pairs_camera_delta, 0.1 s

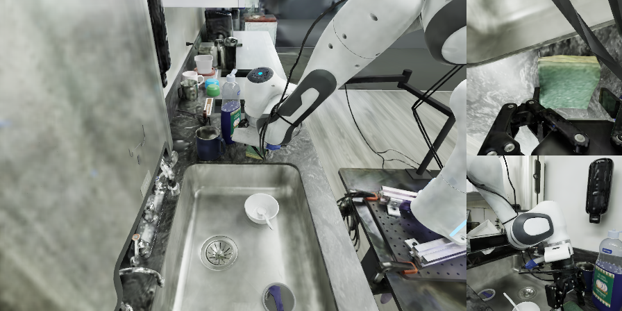R 90 -34 960, 5 53 85, -95 -24 21, 82. Camera 736, 0 -78 -62

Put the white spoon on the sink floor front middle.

position x=+5 y=-5 z=-49 rotation rx=-3.7 ry=-1.4 rz=-2.5 grip=+1
